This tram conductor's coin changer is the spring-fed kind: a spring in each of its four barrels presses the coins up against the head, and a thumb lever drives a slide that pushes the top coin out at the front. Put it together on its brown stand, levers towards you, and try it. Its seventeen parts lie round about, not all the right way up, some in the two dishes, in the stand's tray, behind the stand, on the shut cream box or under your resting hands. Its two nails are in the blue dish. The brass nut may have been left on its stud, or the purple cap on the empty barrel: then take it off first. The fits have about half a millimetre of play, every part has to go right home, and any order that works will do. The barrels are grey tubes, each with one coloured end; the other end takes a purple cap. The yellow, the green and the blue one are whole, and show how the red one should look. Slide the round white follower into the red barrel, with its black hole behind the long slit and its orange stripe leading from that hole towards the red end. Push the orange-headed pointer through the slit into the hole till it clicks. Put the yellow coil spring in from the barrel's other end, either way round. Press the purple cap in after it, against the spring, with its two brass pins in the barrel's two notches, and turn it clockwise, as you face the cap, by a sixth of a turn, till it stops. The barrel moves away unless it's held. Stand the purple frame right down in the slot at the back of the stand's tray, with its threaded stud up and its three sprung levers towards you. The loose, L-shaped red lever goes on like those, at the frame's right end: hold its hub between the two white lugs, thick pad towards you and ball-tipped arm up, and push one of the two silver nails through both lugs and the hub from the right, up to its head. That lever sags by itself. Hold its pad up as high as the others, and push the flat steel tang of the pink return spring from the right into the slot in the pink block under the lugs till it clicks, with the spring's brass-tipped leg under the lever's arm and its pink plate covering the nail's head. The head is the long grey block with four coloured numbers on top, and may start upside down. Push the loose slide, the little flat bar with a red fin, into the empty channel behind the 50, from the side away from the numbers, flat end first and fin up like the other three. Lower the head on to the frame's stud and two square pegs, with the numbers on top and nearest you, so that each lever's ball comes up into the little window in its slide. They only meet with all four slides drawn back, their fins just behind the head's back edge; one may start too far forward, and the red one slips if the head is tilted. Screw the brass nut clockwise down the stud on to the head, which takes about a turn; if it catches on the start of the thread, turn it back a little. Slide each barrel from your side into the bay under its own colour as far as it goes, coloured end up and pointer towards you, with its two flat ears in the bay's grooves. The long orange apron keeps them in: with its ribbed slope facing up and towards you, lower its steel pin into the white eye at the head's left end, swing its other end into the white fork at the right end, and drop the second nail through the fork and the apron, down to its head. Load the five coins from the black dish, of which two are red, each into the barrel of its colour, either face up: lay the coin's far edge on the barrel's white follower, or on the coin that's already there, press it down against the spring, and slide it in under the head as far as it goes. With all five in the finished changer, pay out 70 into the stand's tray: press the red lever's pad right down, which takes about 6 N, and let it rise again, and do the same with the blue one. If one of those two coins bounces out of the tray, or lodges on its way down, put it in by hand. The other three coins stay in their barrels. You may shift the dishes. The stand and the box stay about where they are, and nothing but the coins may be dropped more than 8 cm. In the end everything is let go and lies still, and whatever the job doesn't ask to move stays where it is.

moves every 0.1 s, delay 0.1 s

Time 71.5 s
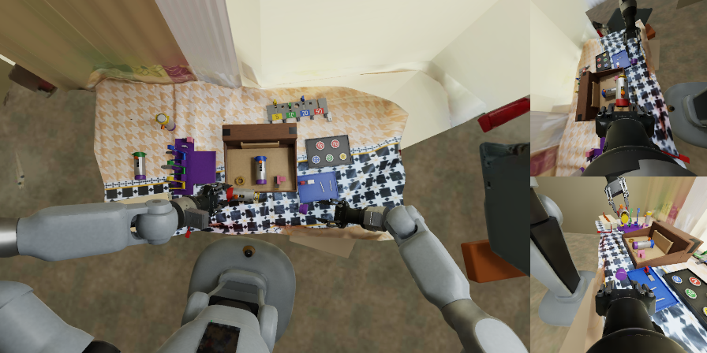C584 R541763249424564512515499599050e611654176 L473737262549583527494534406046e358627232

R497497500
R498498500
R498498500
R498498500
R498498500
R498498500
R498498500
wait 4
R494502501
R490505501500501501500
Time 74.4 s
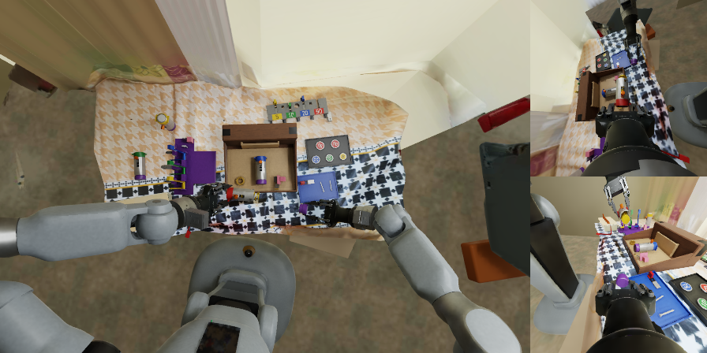C584 R533766249422562513516500599038e609656178 L473737262549583527494534406046e357627231

R501502499
R501502499
R501502499
R501502499
R501502499
R501502499
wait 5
R501489499 L500500500500500495490
R500477499 L501499500499500490490
R491464505503498499490 L499502498498500489490
R481458509506497498490 L499502499499500489490
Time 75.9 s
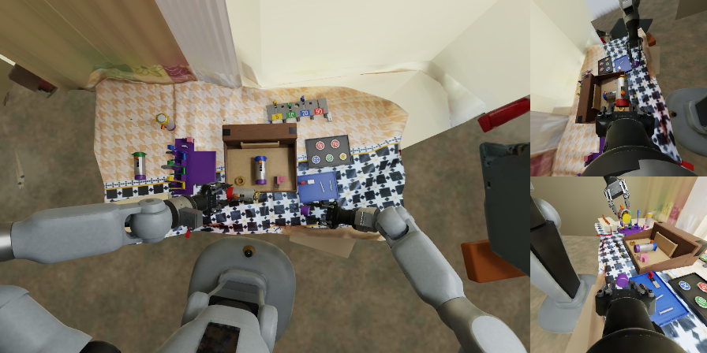C584 R533760248424564512516500599038e611653176 L474736263559576526498534406046e353630227

R467455513509495497490 L499502499499499489490
R459456513511494495490 L499501499499499488490
R452453514512493495490e500497500 L499501499499500490490
R449450514512492494490e499499505 L498502500499499492490
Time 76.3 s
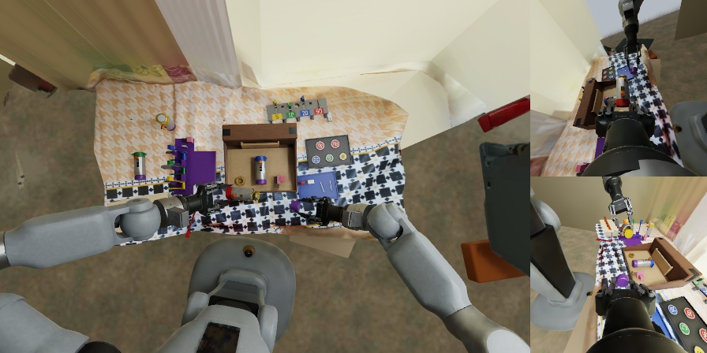C584 R520745253428568516509486599038e611649175 L474735263571566526504533406046e348633221

R453453513512493495490 L499502499500500495490
R456457511511493496490 L499503499
R466466509508494496490
R471471508507495497490
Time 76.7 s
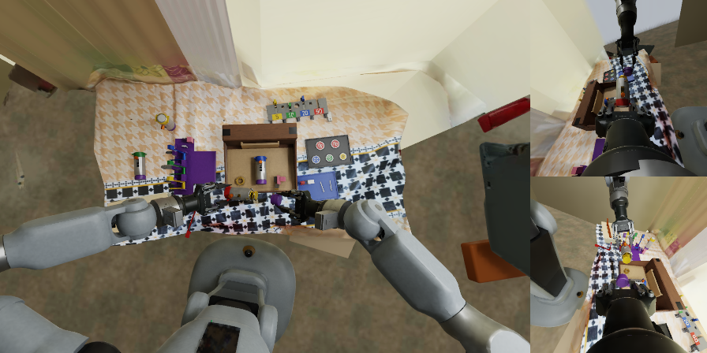C584 R504730257433571520500473596038e611648179 L473736263573563526505533406046e346635219

R480479506506497498490
R485484504504497499490e498502506
R492490502e499504503
R495494501
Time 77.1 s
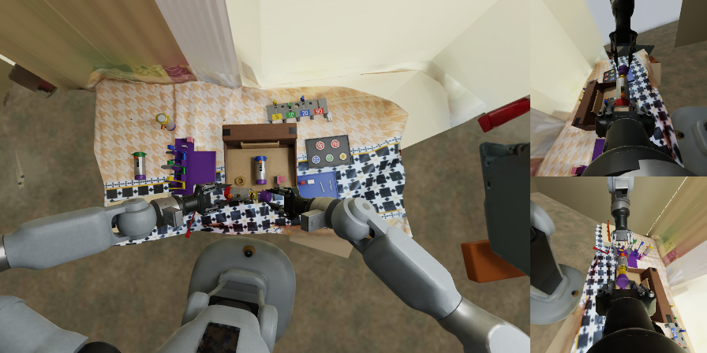C584 R498724259434572522496468595038e609647182 L473736263573563526505533406046e346635219

R498497500
R498497500
R498497501
R499498501
R499498501
R499498500
R499498500
R499498501
R499498501
R499498501
R499498500
R495500501501499502490
R491502501501499503490
R493503502
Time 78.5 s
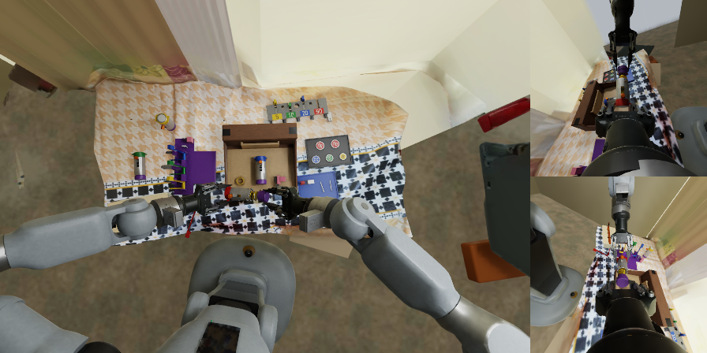C584 R496725259432570521496467594038e609648183 L473736262574563526505533406046e346635220

R494502501500499501490
R494502502
R494502501
R495500501
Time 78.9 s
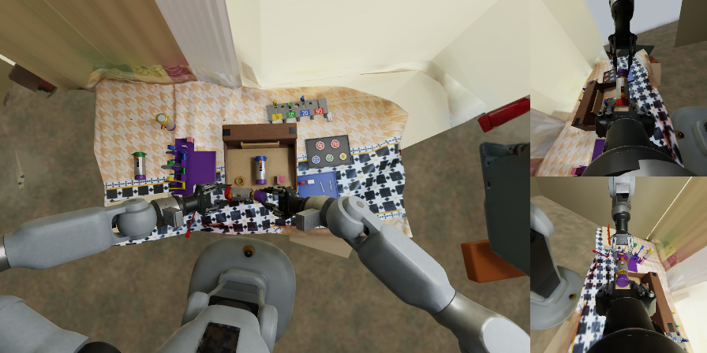C584 R494726259431569521495467594038e608649185 L473736262574563526505533406046e346635220

R496498501
R495498501
R495497501
R496497500
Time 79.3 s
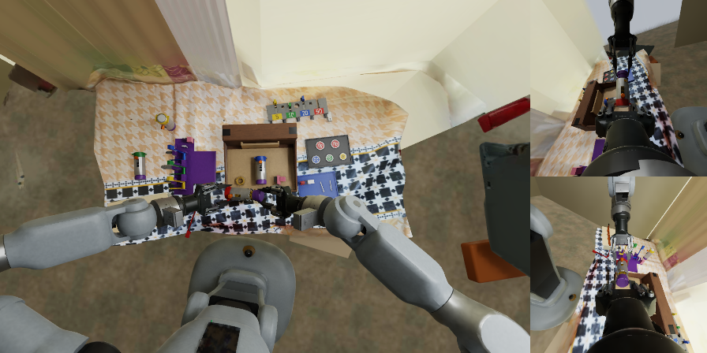C584 R493726259431570521495468594038e608649186 L473736263574563526505533406046e346635220

R498498500
R498498500
R498498500
R498498500
R498498500
R498498500
R499498501
hold
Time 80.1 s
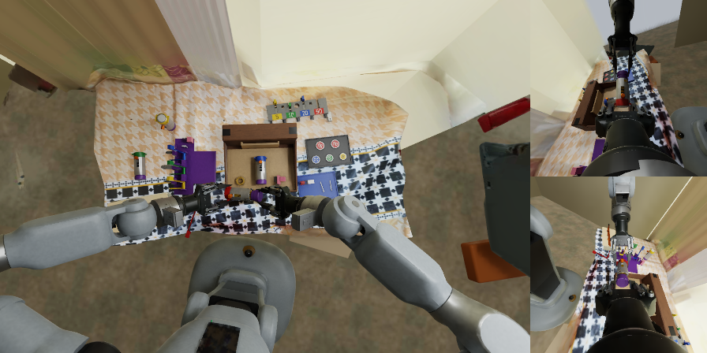C584 R492725259431569521495467594038e608649186 L473736263574563526505533406046e346635220

hold
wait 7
R500501500500500501490
hold
R500501500500500501490
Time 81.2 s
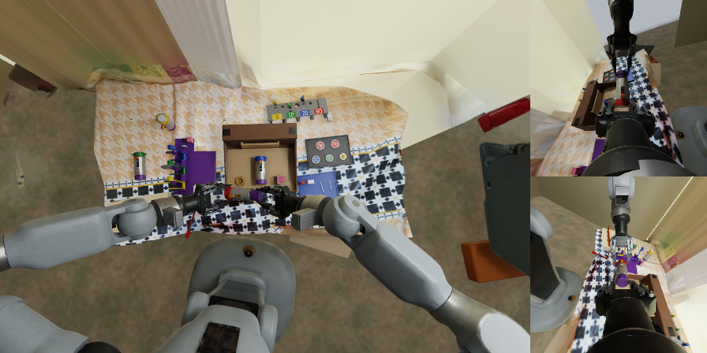C584 R492725260430569521495467594038e608649186 L473736263574563526505533406046e346635220

R499501500
hold
R499502500
hold
R498502500
R497502500
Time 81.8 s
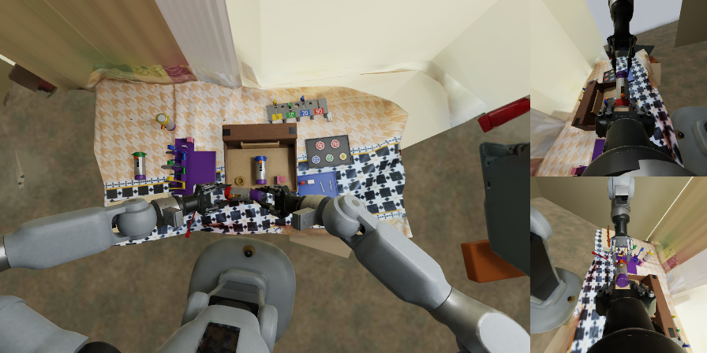C584 R491725260430568521495467594038e607650187 L473736263574563526505533406046e346635220

R496502500
R496502499
R496501499
R498501499
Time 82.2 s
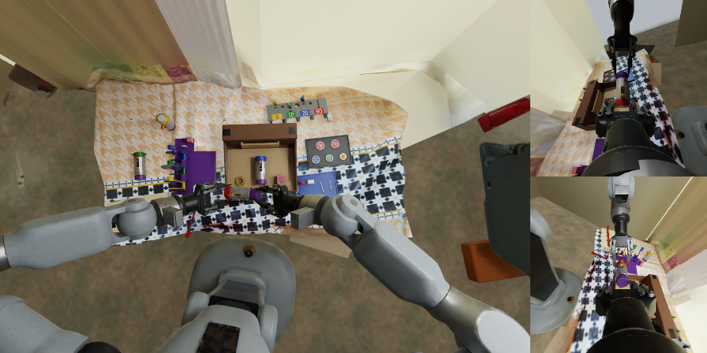C584 R491726260430568521496467594038e607650187 L473736263573563527506533406046e346635220

R498501499
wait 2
R497501500500499501490
R496502500
R496502501501499502490
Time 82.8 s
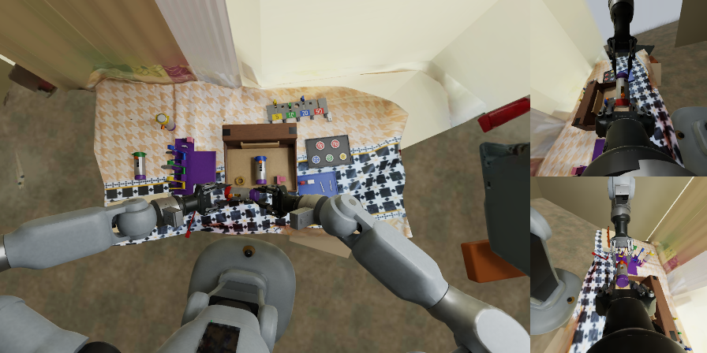C584 R489726260429568520495467594038e607650188 L473736263574562526506533406046e346635220

R495502501
R497502501493502501490
R499501501486504501490
R500500502485505502490
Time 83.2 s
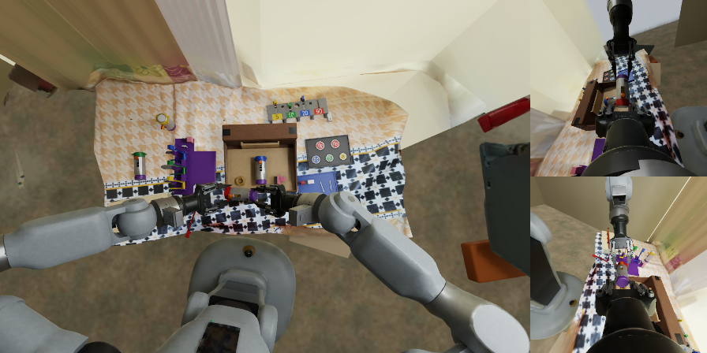C584 R488727260428568515498477597038e605651190 L473736262573563526505533406046e346635220

R500500503485505502490
R500499502484505501490
R500500502484505501490
R500500502484505501490e493509510
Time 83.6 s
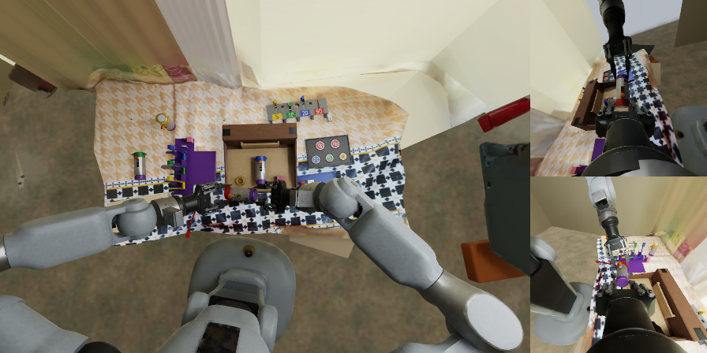C584 R488727260428569504506500600038e603652195 L473736262573563526506533406046e346635220

R499500502484506501490e493509510
R499500502484506502490
R499500502484505502490
R499500502484505502490
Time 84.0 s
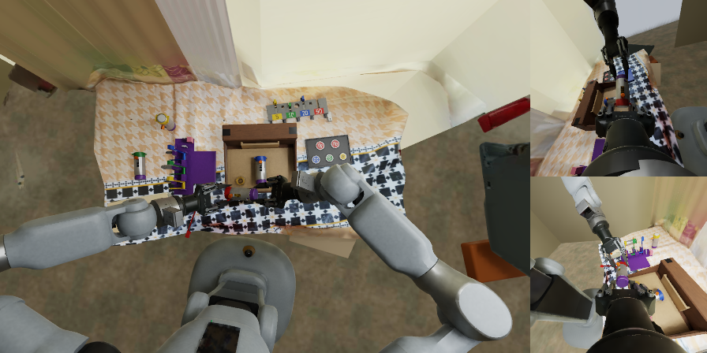C584 R489726260427568493514525596038e600654200 L473736263573563526505533406046e346635220

R499500502484506501490
R499500501484506501490
R499500501484505502490e491493514
R499501502484505502490e491490515
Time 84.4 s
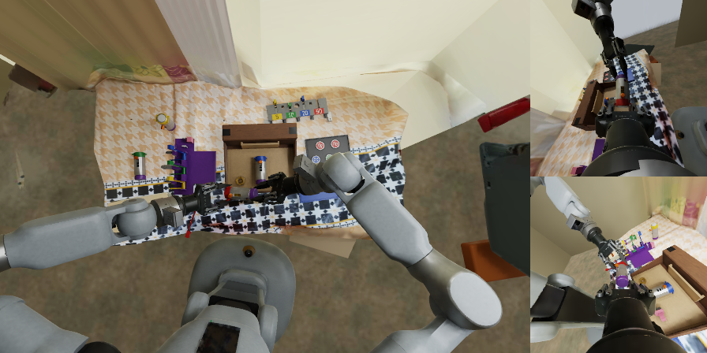C584 R488726260424563484521547586038e597654204 L473736263573563526506533406046e346635220

R500501501484505501490
R500500501487504501490
R500500501490503501490
R499501501491503501490e493487511
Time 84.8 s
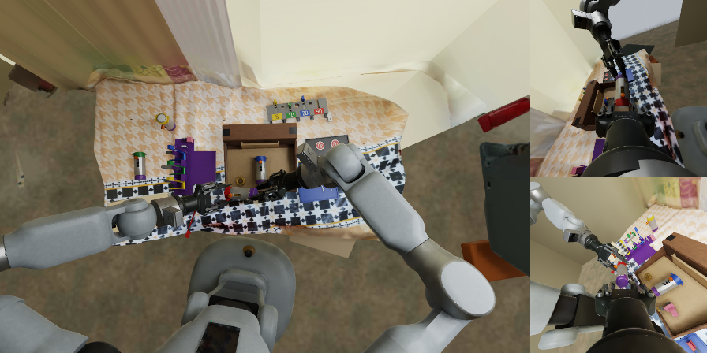C584 R488726260423559476525563574038e594652209 L473736263573562526506533406046e346635220

R499501501492503501490e493483512
R500501501496501499490
hold
hold
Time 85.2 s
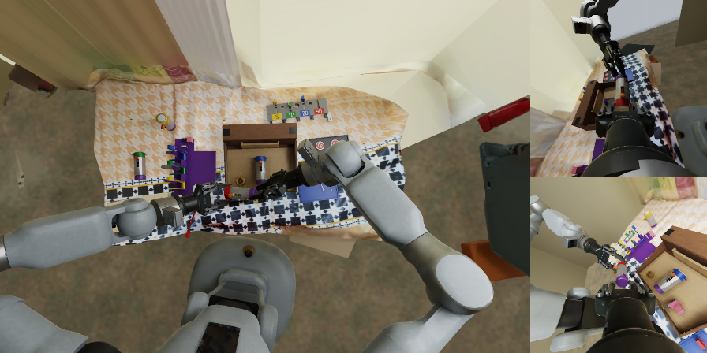C584 R488726260422557474527568568038e592649211 L473736263573563526506533406046e346635220

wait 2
R500500500500500500514
R500500500500500500513
R500500500500500500511
L498501503
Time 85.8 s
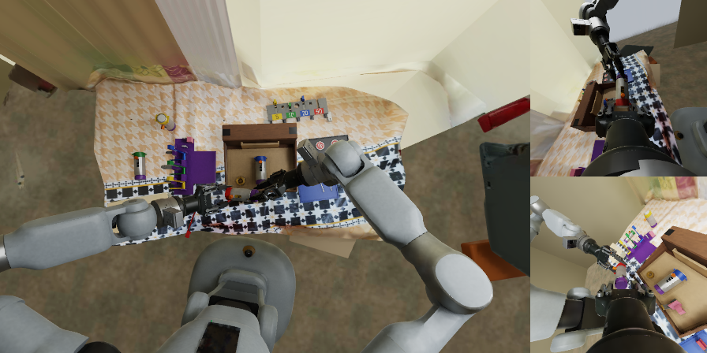C584 R488726260422556474527568568049e592649211 L474736262574562526505533406046e346635220

L497501503
L498501503
L498501502
L498501502
L498501502
R512492504 L498501502
R524483507 L498501502
R519488508 L499501502
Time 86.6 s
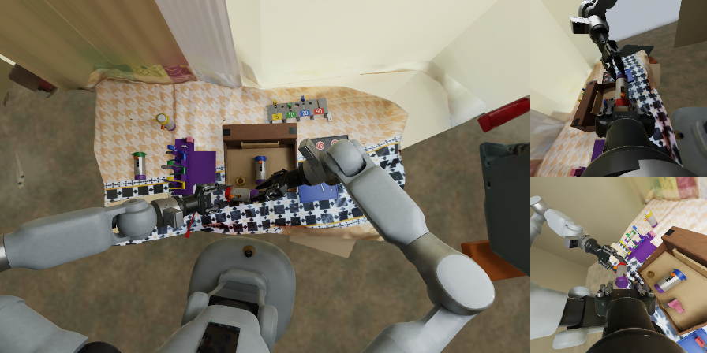C584 R492723261422556473526568568049e592647211 L474736262574562526505533406046e346635220

R507497504e500491500
R500501498e499494502
hold
hold
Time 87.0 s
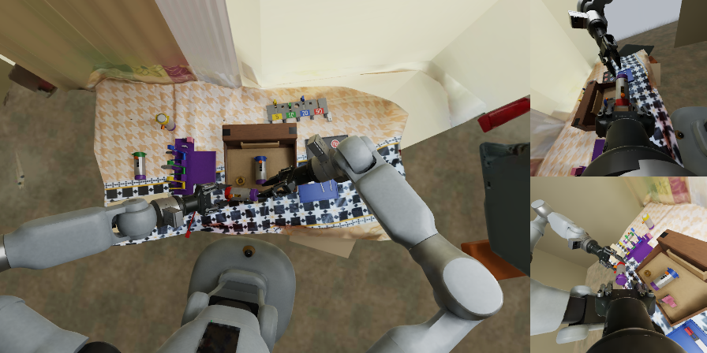C584 R494722262422557474527568568049e593644211 L474736262574563526505533406046e347635220

hold
hold
R505510503505497498482 L497507497499507503490
R511520506510494495482 L495514494498515506490
R520531510516490491487 L491520496499523510490
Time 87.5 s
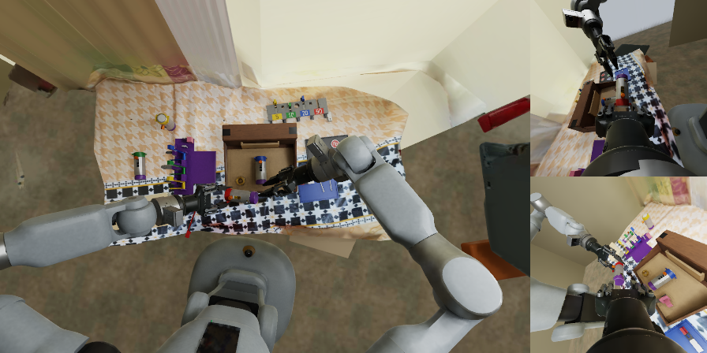C584 R496726263425561475526562574035e592644211 L473739260573566516493531405046e349634223

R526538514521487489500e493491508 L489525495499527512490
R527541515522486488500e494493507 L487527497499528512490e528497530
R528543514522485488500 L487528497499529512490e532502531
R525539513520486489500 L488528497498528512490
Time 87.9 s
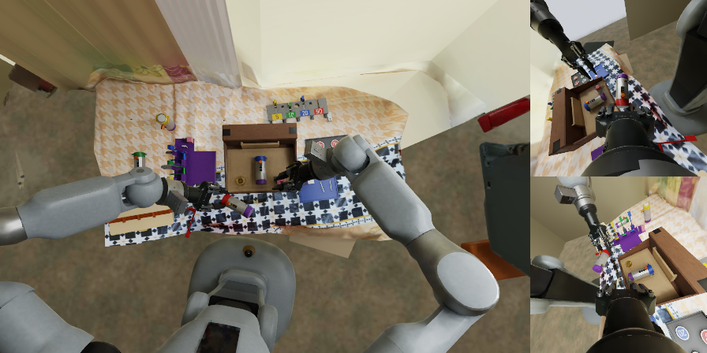C584 R508743271441579485515529594032e590642213 L468750255561578485449524417046e361631235

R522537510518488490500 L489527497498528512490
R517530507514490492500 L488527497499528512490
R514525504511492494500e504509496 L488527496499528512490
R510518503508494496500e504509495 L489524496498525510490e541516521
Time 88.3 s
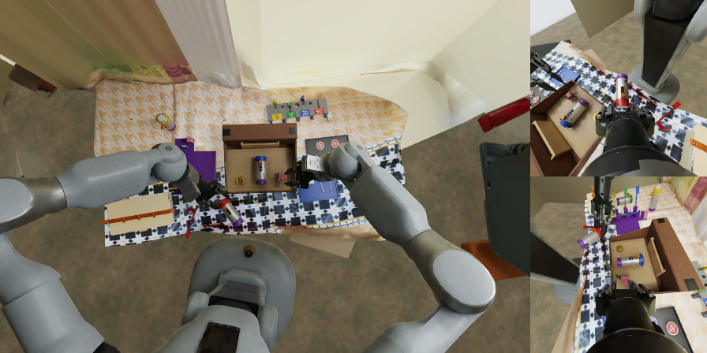C584 R517756276454588497502504600032e590643213 L464760251535585461416510447046e378633248

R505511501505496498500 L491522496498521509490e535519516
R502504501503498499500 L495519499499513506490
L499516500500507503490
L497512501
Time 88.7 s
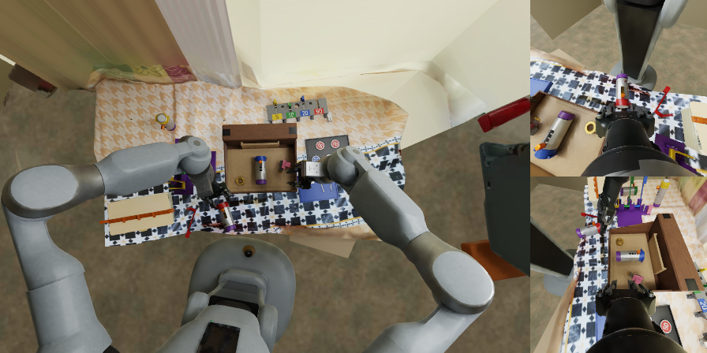C584 R518759276455589500499500600032e591644212 L462768250518587454406501466046e390638254

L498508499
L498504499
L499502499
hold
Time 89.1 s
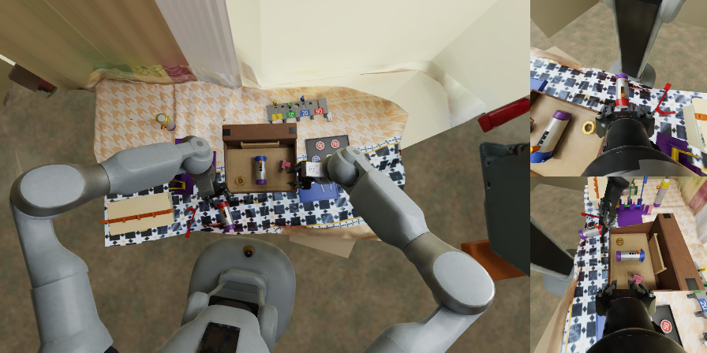C584 R518759276455589500499500600032e591644212 L461770250517587454406501466046e392639254

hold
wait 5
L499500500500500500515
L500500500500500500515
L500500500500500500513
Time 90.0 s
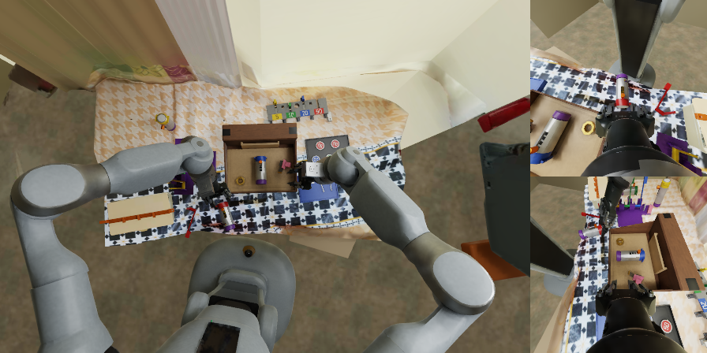C584 R518759276455589500499500600032e591644212 L461770250517587454406500467056e392639254

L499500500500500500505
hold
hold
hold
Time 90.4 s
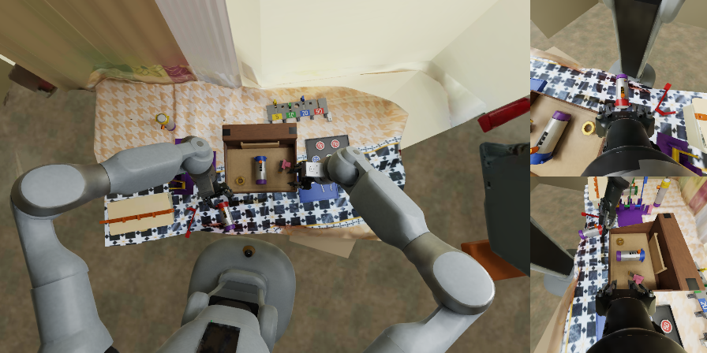C584 R518759276455589500499500600032e591644212 L461770250517587454406501467060e392638254

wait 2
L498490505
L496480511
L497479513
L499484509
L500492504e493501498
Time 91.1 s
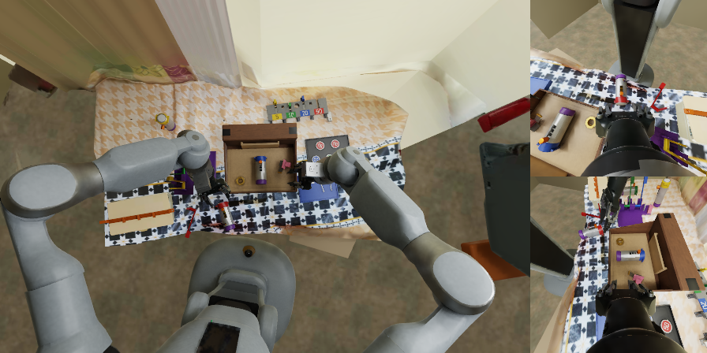C584 R518759276455589500499500600032e591644212 L459764253516587454406500467060e390636254

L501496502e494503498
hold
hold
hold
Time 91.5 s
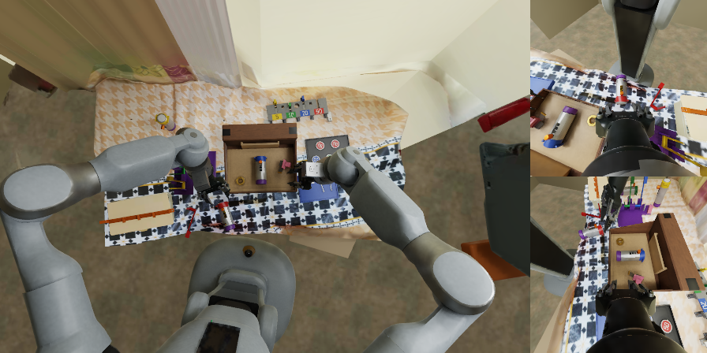C584 R518759276455589500499500600032e590644213 L460763254517587454406501467060e389636253

R501499507499504494500
R502498514499507488500
R498495521499509484500
R499496525498511481500
R499497523498510483500
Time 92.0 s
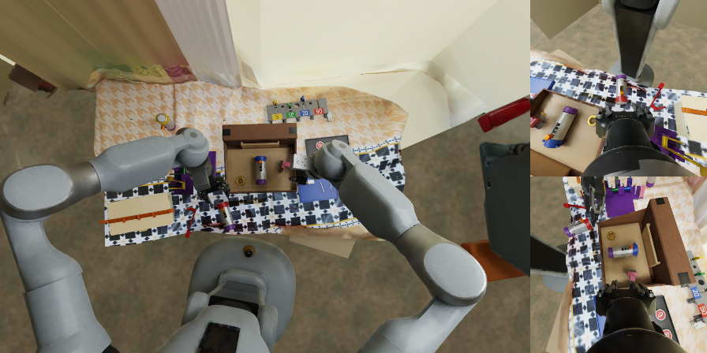C584 R520759282477597502514502599032e583641219 L460763254517587454406501467060e389636253

R500497521499508486500
R502499515500506490500
R501499511500504493500
R501499506500502496500e486489509
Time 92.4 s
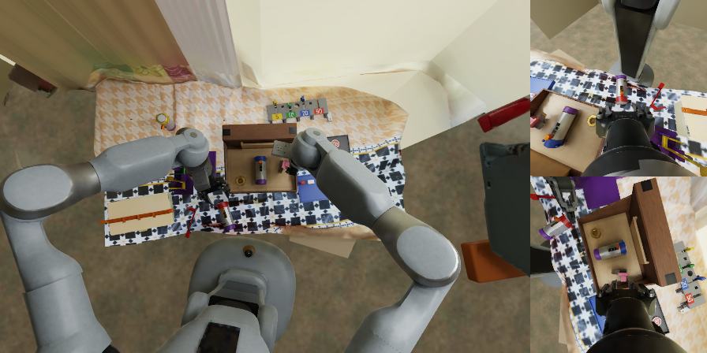C584 R520759288493600502523499597032e574639227 L460763254517587454406501467060e389636253

R499498503e491489505
R503498503
R501499501
hold
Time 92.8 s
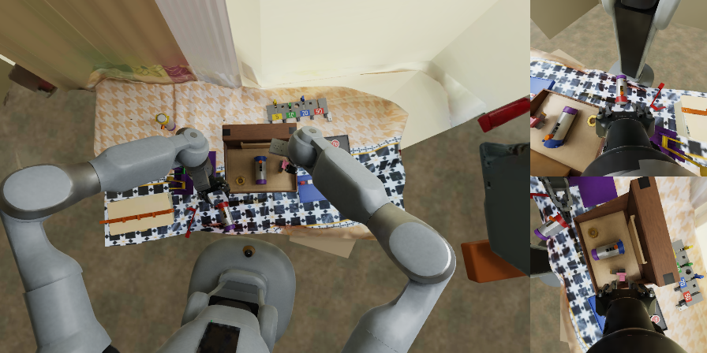C584 R520759289494600502523499597032e571637228 L460763254517587454406501467060e389636253

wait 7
R499506501499501501500
R498510501
R498512499
R497510499499501500500e489497506
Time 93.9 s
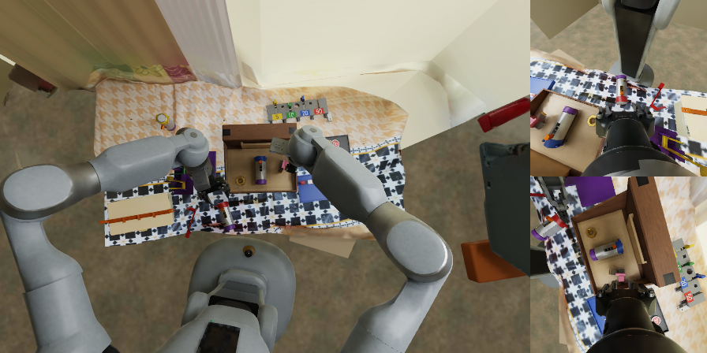C584 R519761289494600502524500597032e570638229 L460763254517587454406501467060e389636253

R498507500e488492507
R502504502
R502505501
R500507500
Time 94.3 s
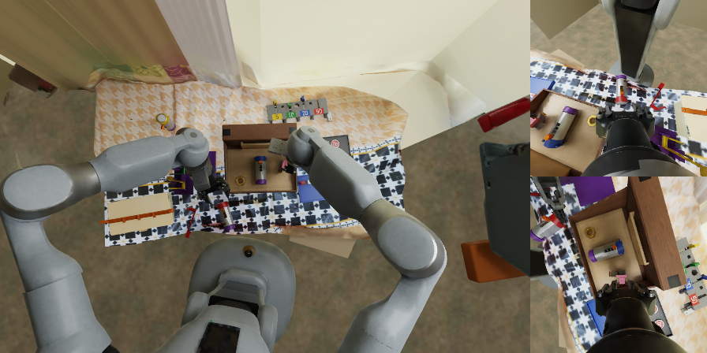C584 R519763289494600501525500597032e567637230 L460763254517587454406501467060e389636253

R499508499e492498504
R500506499e490495505
R502502501500499499468
R501500501500500500468
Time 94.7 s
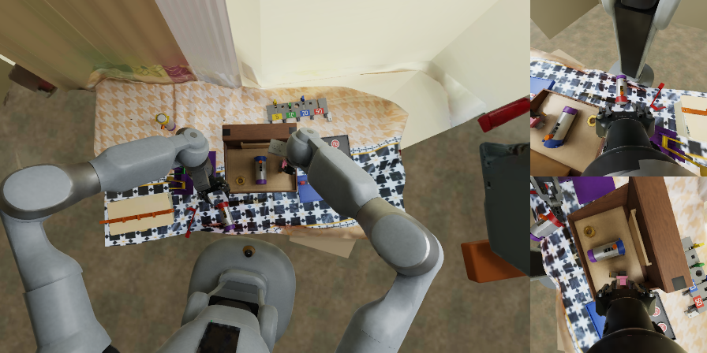C584 R519766289494600501525501597021e565636231 L460763254517587454406501467060e389636253

R500500500500500500479
R500500500500500500485
R500500500500500500485
R500500500500500500485
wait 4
R500489500 L507489505504500498494
R500477500 L513479511508501496494
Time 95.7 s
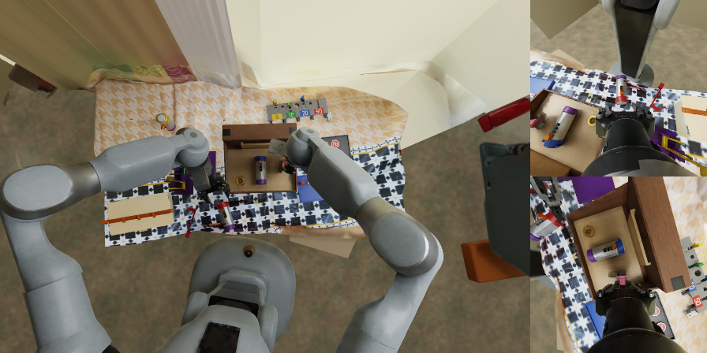C584 R519765289494600501525501597016e565634231 L460762254517588455406501467059e387634252

R501468498 L525466520515503492500
R501466495500498501490 L532462523519503490500
R505477484500496501490e508472491 L539474525523504487500e480493490
R510489475500494500490e510474489 L543489528526505486500e484507494
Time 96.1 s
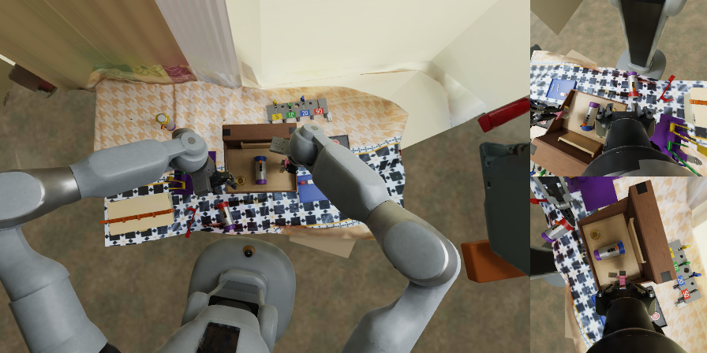C584 R520752287493600502523500597016e570626227 L472749267528594482406523474055e383629250

R520498458499492499490 L542504523524504486500
R523500449500490500490 L541511523523504487500
R523502446500490500490 L530519517517503491500
R520504447499490500490e520482477 L522523511512503493500
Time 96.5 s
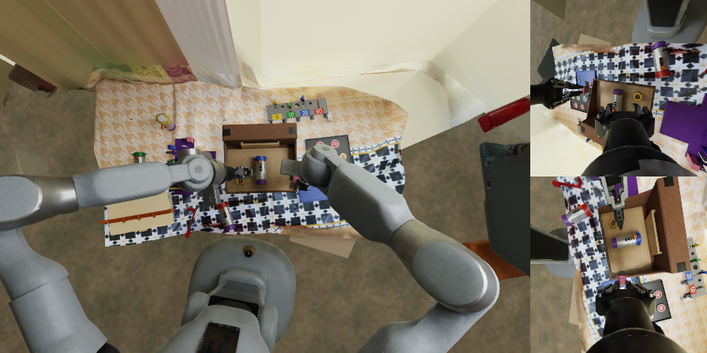C584 R529752270494600502510499599016e577618221 L488753279544589512411545490055e381634249

R516515454499492501490e513491486 L514519508508502496500e505520503
R516526461500493500490 L507515506505500498500e503516502
R513529468499495500490 L506505504503500498500
R508528473498496500490 L502501501
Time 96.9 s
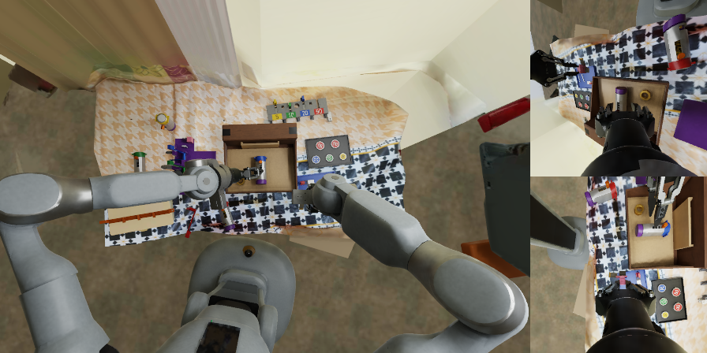C584 R536760255493600501500499600016e583617216 L492759281548586519413550496055e383640251

R505521485
R502517491
R500511497
R500508499
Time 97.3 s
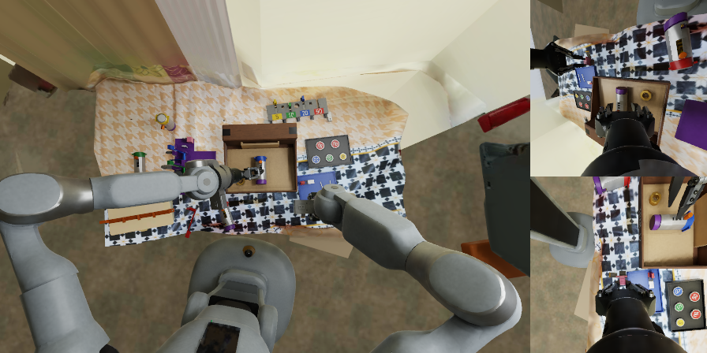C584 R537767251493600500498500600016e584621216 L492759281549585519414550496055e383640251

R500504500e494498505
R500502500e495497504
hold
hold
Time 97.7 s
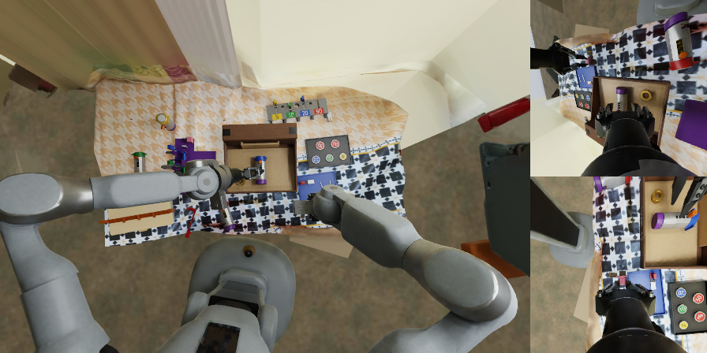C584 R537768251493600500498500600016e583621217 L492759281549585519414550496055e383640251

hold
R501500500500499500514
R500500500500499500513
R500500500500500500511
hold
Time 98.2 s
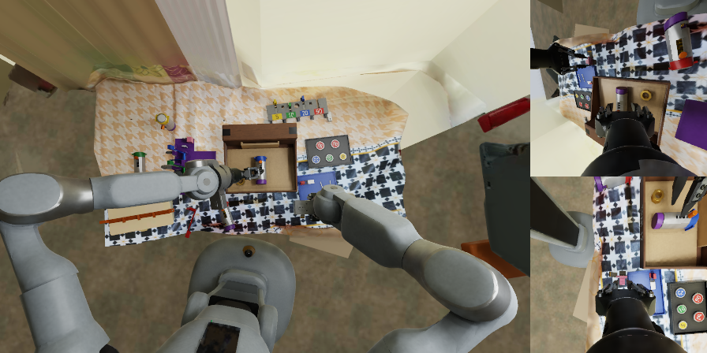C584 R537768251493600500497500600027e583621217 L492759282549585519414550496055e383640251

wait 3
L501500500
hold
R501489500
R501478500
R501477500
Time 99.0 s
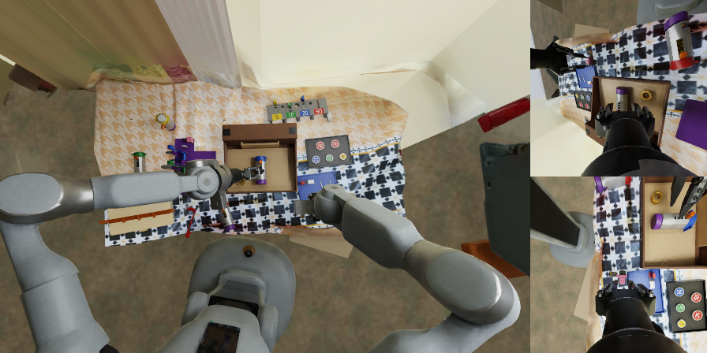C584 R538764252493600500497500600027e583619216 L492759282549585519414550496055e383640251

R501482499
R501491498
R500497498e497494500
R500500497e496496502
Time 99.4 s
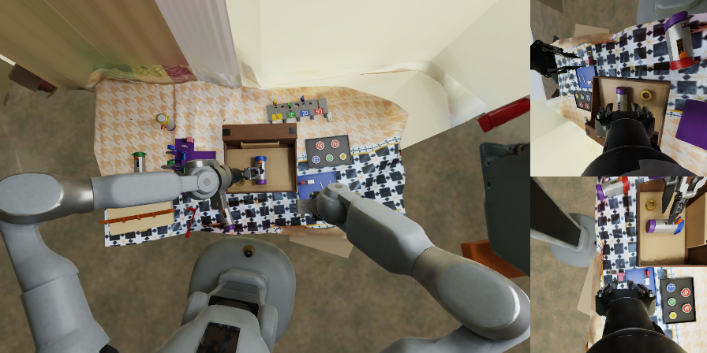C584 R538760251493600500498499600027e584614214 L492759282549585519414550496055e383640251

hold
hold
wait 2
L503505501500500500491
L506509501499500500491
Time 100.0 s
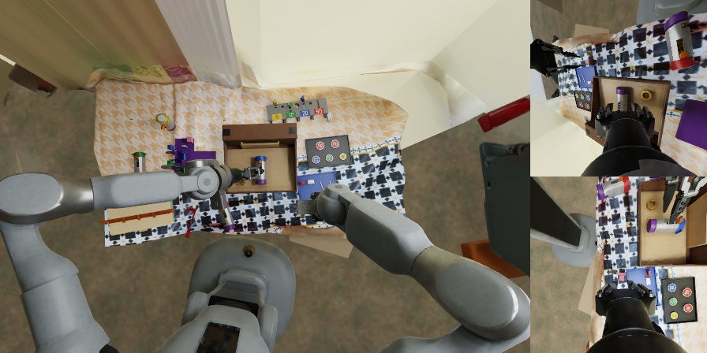C584 R538760251493600500498500600027e583614214 L493759282548585519413550496052e384641251

L506510500499500500494
L505507501
L504505501
L503504501
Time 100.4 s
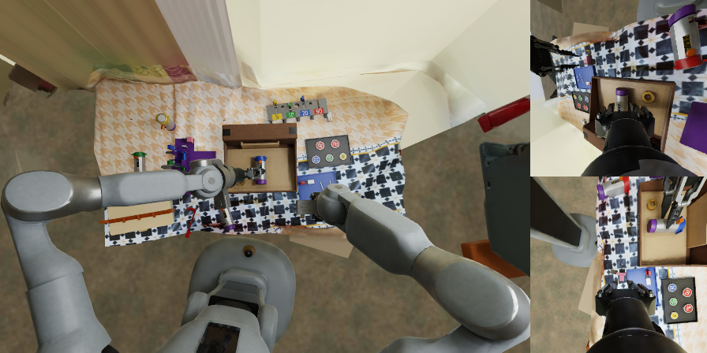C584 R538760251493600500497500600027e583614214 L494763282548586518413550496047e386643252

L503505501
L504505501
L503504501
L503503501
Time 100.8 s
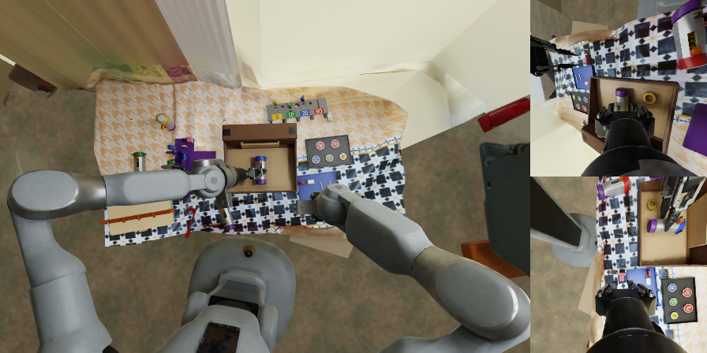C584 R538760251493600500497500600027e583614214 L495764282548586518413550496047e387644253

L502502500499500500460
L501501500499500500460
L500500500500500500463
L500500500500500500463
